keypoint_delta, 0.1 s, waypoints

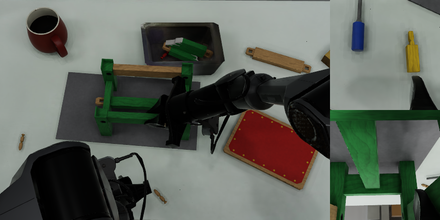R -26 868 360, -68 73 7, -9 1 -100, 14. L -105 887 226, -12 81 58, 94 -9 32, 32. Camera 955, 0 92 40, 100 0 0

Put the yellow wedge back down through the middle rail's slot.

R505505499500502483502501512 L509534490477481524469472520
